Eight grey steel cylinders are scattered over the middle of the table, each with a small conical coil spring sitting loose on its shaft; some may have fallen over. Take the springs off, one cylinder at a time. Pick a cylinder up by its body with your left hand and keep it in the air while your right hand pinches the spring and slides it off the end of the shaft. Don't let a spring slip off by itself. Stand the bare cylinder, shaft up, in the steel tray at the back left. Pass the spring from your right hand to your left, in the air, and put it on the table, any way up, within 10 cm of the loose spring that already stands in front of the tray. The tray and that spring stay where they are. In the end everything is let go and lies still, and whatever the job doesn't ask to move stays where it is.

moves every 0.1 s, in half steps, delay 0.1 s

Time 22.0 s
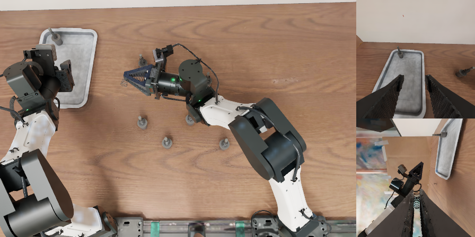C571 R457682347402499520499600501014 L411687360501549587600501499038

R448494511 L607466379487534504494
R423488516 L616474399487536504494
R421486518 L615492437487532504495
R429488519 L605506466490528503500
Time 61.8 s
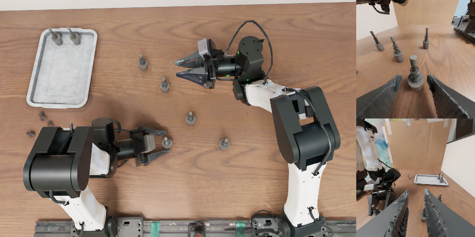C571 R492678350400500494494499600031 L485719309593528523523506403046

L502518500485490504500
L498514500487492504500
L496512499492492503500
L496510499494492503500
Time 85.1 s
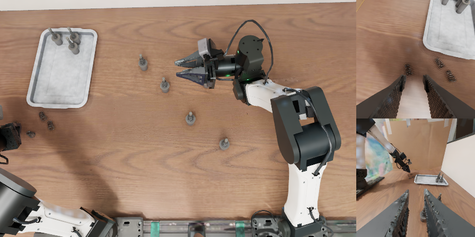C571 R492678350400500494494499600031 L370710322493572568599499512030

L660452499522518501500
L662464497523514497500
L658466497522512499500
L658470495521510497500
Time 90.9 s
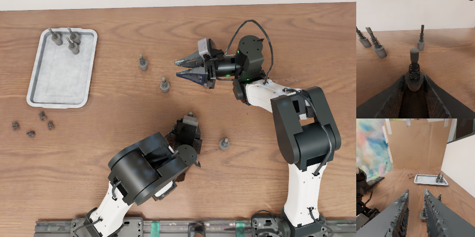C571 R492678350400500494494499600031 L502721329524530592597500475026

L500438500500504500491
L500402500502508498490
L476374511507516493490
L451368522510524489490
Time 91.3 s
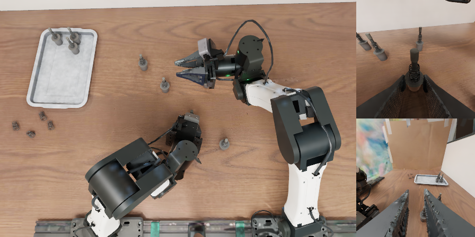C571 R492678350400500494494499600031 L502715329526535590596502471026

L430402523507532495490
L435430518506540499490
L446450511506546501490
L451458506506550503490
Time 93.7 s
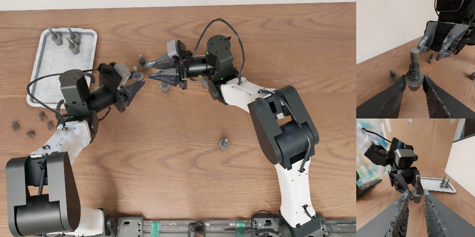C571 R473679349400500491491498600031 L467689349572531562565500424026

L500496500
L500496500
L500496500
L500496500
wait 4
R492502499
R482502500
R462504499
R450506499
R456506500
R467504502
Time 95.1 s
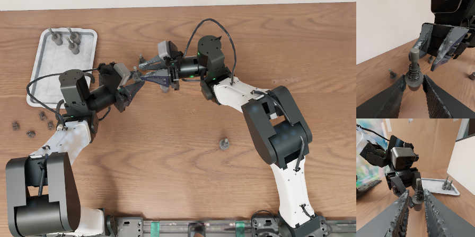C571 R467679348401500489489499599031 L467689349572531562565500424026

R485502508
R495500509
R499502508
R501502504
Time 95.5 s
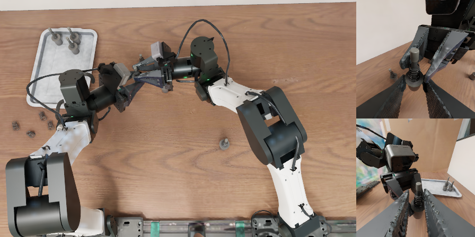C571 R464679348401500489489499599031 L467689349572531562565500424026

R501502504500502500495
R499502504500502500495
R500502502500502500490
R502502502500502500490
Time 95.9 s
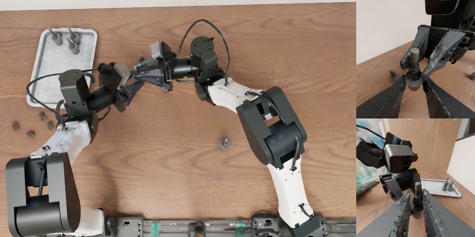C571 R464679348400500490490499600022 L467689349572531562565500424026

R502500500500500500490
R500500500500500500491
R500494500500500500492
R500486500500500500493
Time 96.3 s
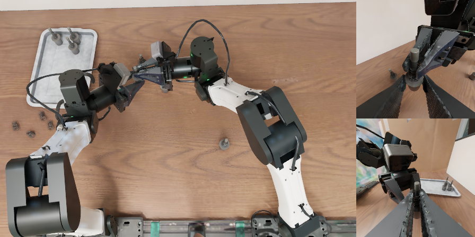C571 R464679348400500490490499600015 L467689349572531562565500424026

R500466500500500500495
R502446498502500502495
R503422496504500503505
R504400497506500503500
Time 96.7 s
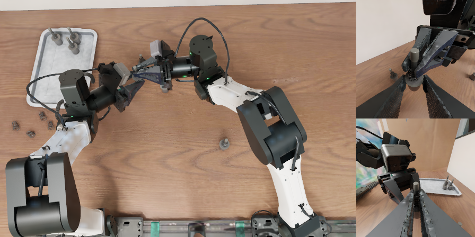C571 R463679349400502490490504599015 L467689349572531562566500425026

R505384495509500505500
R505374495517500510500
R505380495519500511500 L503508496
R505398495515500510500 L503508496
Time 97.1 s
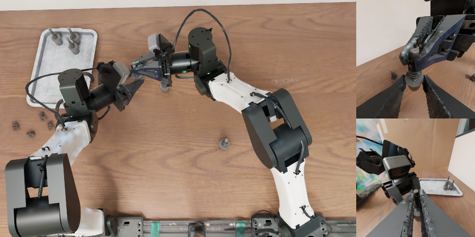C571 R463673349401503490490506599015 L467688350572530563566501425026

R507416495513502508500 L503510496
R507430493511502508500 L503510496
R507438493509500505500 L503510496
R507444493509500505500 L502510498
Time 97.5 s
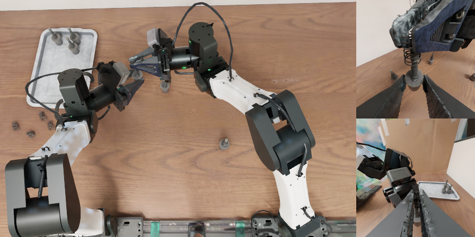C571 R463669349401502490490503599015 L467688349572530563565501424026

R507444493509500505500 L500510498
R507444493509500507500 L500508498
R505448495509500505500 L500508498
R504466497505500505500 L500506500
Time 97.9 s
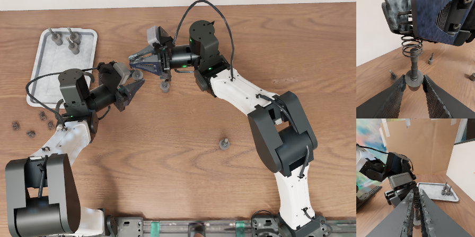C571 R463664349400501490490501600015 L467688349572530562565501424026

R502488500 L498506500
R502506500 L498506500
R500510500 L498506500
R500510500 L498506500
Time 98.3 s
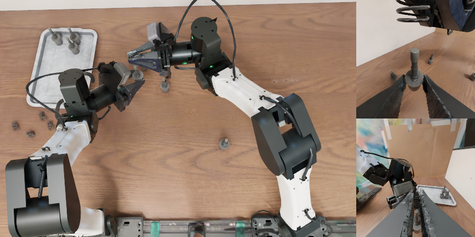C571 R463660348400500490490498599015 L467688349572530562565501424026

R500510500 L498506500
R500512500 L498506500
R500512500
R500512500
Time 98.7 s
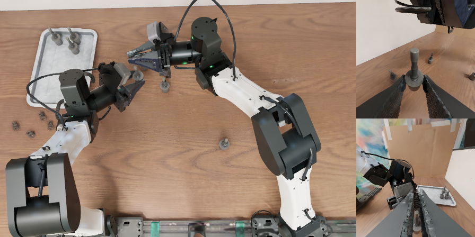C571 R464660348400499490490498599015 L467689349572531562565501424026

R500512500
R500512500
R508514501492500499500 L482500498500496500490
R516518502488502498500 L466500496500492500490
R514524500468504498500 L427502506500478500490
R516526502454506500500 L389500517502466500490
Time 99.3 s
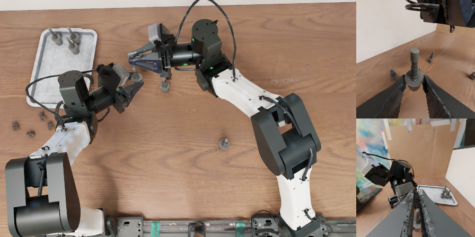C571 R464661348400499490490501600015 L464690349571531563567499426026

R510526503437508502500 L360500540504456501490
R503530506423510502500 L349504559504450503490
R495536507415512503500 L347514576500444500490
R489542509409514502500 L344502594504440501490
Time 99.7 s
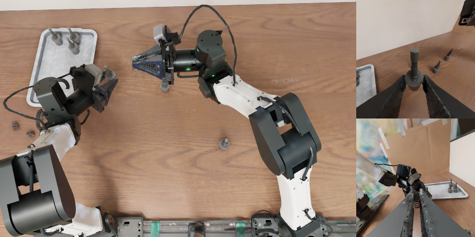C571 R466664347400495494493526596015 L443694354555532577582499442026

R485550510407514502500 L341494606506438501490
R477554505407512502500 L338494608504436501490
R475554505407512502500 L336500607504434501490
R475556507407512502500 L334502607504432501490
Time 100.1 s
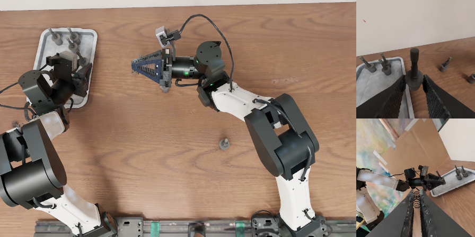C571 R464668347400492503497563578015 L421698369531532589595499468026

R475556507411512502500 L336510607506432501490
R475556507411514504500 L339516604506432501490
R475554505415514503500 L367532589506440501490
R477554505419512503500 L393546575508448501490
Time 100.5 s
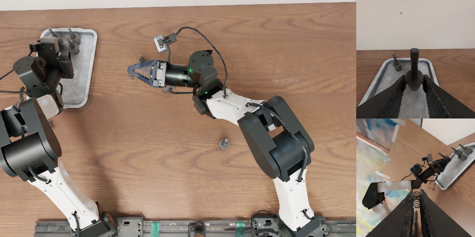C571 R461673347401493511499590545015 L400705386504533594600499496026

R479550505429510503500 L428546555508462501490
R483550506437510500500 L452544544506472501490
R487548504452508498500 L465518534508480503490
R490540503466506497500 L475496533510486503490
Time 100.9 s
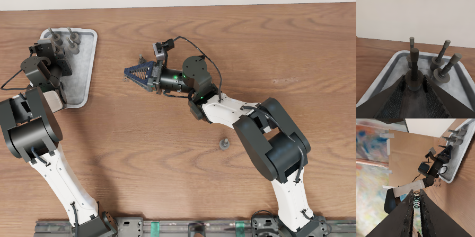C571 R458677347402496518498599511015 L390721392487535593599499514026

R492534501478504497500 L482476528511490506490
R494534501484502496500 L487476522510492503490
R494534499488502496500 L487474519508492503490
R494534499493502495500 L487476519508492503490
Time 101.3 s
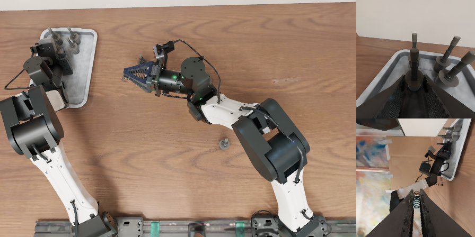C571 R458677347402496519497600504015 L389721393486534593599499515026

R494534497493500495500 L487474519508494503490
R494528497495500495500 L488474517508494503490
R496516497 L490478513508496503490
R498506500 L495484509504496503490
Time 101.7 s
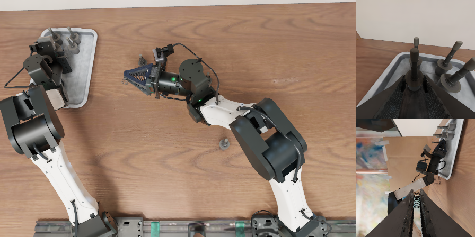C571 R457681347402499520499600501015 L388719395484532593599500517026

L497492506
hold
hold
hold
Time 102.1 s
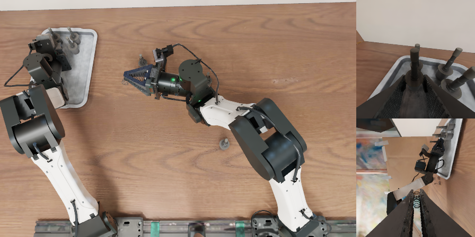C571 R457681347402499520499600501015 L388717396482530594598501518026

hold
L500506498
L500512498
L500516498
L500518500
L500508500
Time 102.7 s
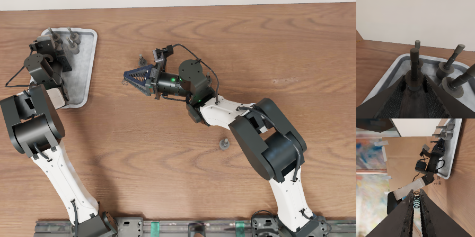C571 R457682347402499520499600501015 L388719396482531593598500518026

hold
L498494502504500501514
L500494502504500501514
L500496500502500500509
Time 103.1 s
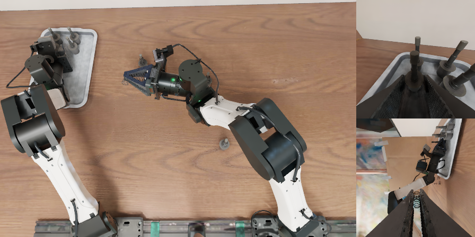C571 R457682347402499520499600501015 L387719396482529594598501518038

L501508496
L503494494
L503480492
L505442476
L507398465
